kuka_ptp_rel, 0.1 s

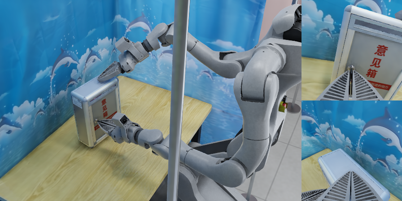R joints -53 8 -21 -95 -24 -66 43, 690 115 302, 60 58 -55, 70 -71 1, 0. L joints 99 16 4 -103 -30 13 1, 627 210 144, 95 -17 -28, -10 -96 26, 4. Camera -222 1163 1206, 42 -68 -60, -85 -53 0

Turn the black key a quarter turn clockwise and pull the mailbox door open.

L: PTP_REL {A1 -0.27, A2 1.40, A3 2.15, A4 -0.97, A5 4.30, A6 1.06, A7 2.86}
L: GRIP(0.0)
